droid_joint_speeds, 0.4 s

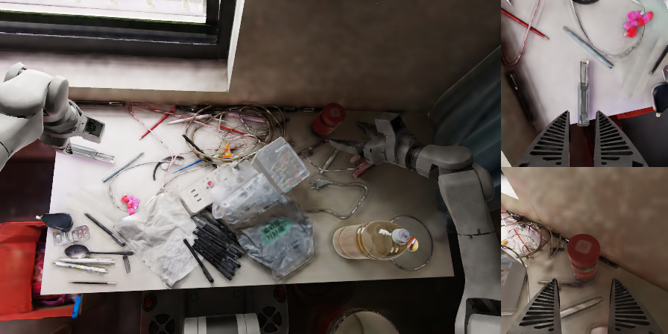R joints -27 -58 -18 -88 29 -53 40, 625 -364 118, 51 31 -80, 52 -85 0, 94. L joints -47 38 135 -60 -18 3 -60, 600 395 97, 4 17 -98, -97 25 1, 45. Camera 300 69 1020, 24 -15 -96, -4 -99 15

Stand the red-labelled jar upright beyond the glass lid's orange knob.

[0.06, 0.05, -0.06, 0.06, -0.03, 0.02, 0.00, 0.20, 0.00, 0.00, 0.00, 0.00, 0.00, 0.00, 0.00, 0.62]
